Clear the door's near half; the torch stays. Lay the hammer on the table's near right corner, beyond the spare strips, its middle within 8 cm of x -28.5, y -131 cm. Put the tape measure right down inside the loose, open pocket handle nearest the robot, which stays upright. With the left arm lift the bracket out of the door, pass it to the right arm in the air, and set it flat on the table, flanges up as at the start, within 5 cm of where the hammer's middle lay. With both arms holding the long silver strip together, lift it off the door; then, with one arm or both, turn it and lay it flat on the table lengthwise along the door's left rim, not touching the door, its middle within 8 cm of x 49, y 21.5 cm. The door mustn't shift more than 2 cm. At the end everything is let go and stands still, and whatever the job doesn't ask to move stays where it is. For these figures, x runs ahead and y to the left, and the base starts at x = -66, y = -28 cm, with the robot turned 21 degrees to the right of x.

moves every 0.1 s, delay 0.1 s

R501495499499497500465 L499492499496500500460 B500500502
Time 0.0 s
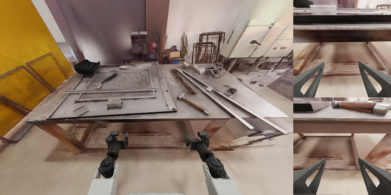C543 R574655323500537593600499501090e569644164 L450651325501534594600500499090e454645165 E500542

R502491497497493500465 L498486497491500500460
R504483495496489499478 L498471496488500500460
R507478494496487497500 L496462496485500500474
R506476493495485497500 L495462493482499501490
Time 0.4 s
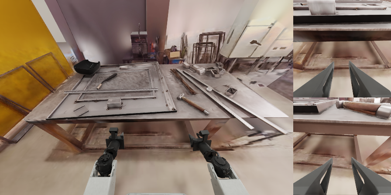C543 R575650321488542590599499514053e578644164 L450645321501552585600500499030e451646170 E500542

R504485496497491498500 L497471500492499501500
R505485497498491498500 L496473495485501502500e329466550
R502483495496488500500 L495469488477501503500e312449573
R504479493494485499500 L494457486474504502500e316430579
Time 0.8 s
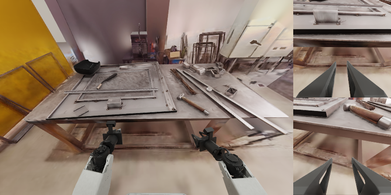C543 R575645318472548583595501531053e592640166 L449637323501555584600496501028e435645178 E500542

R508482498498492497500 L494459486474504504500e341425572
R502490500499497498500e516465498 L494467484473502506500e367423562
R500486497497494500500e522460500 L492469480472506505500e371412558
R501488495497494500500 L491481481474505506500e396420547
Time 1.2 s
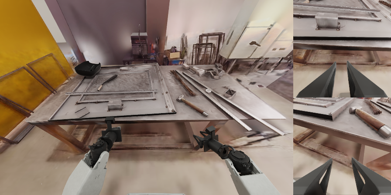C543 R578650322464551578591500541053e607641173 L453635326503561579600493501028e419644188 E500542

R508488499499497498500 L490490483476503507500e421429536
R504493500 L491498485478501508500e445439526
R501488495497494500500 L490491487482505504500e446436524
R502487496497495500500 L490489494488503503500e469449513
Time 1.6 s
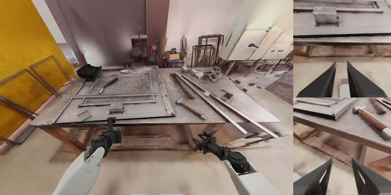C543 R581658323462552576589499545053e613640174 L455642324504574567600496499028e405639197 E500542

R504489499 L491488499494500504500e491462504
R503492501 L496492501497497503500
R500496499 L502495499496497501500
R503486497498495499500 L501488498496499499500
